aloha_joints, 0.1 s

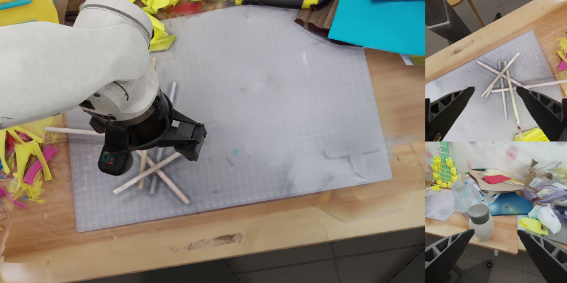R joints -127 -75 150 -122 7 30 73, 259 -410 164, 76 31 -57, 38 -93 1, 82. L joints 156 50 -125 -107 25 -42 -37, 332 189 70, -13 2 -99, 27 96 -2, 82. Camera 147 -2 872, 23 15 -96, 3 -99 -14
[2.720, 0.871, -2.184, -1.859, 0.443, -0.726, -0.648, 1.00, -2.222, -1.304, 2.624, -2.124, 0.121, 0.524, 1.272, 1.00]

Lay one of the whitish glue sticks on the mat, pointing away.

[2.734, 0.925, -2.174, -1.853, 0.460, -0.753, -0.637, 1.00, -2.222, -1.304, 2.624, -2.124, 0.121, 0.524, 1.272, 1.00]
